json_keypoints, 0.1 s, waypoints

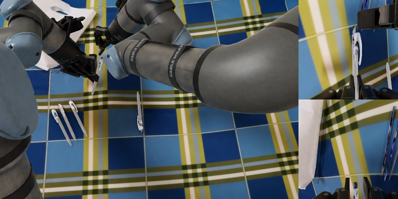R 663 73 49, 11 49 -87, -20 -84 -50, 24. L 579 110 36, -11 -49 -86, -20 -84 50, 7. Camera 2 -2 844, 51 -5 -86, -9 -100 1
{"right": {"points": [649.9, 14.9, 152.9, 667.2, 91.9, 59.8, 658.3, 54.6, 37.8]}, "left": {"points": [592.6, 169.0, 140.1, 576.4, 98.5, 43.3, 581.7, 121.6, 29.5]}}

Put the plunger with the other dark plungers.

{"right": {"points": [650.5, 22.4, 141.1, 668.8, 99.0, 48.0, 659.9, 62.3, 26.3]}, "left": {"points": [592.5, 168.4, 140.5, 576.9, 101.9, 41.3, 580.9, 118.8, 31.4]}}
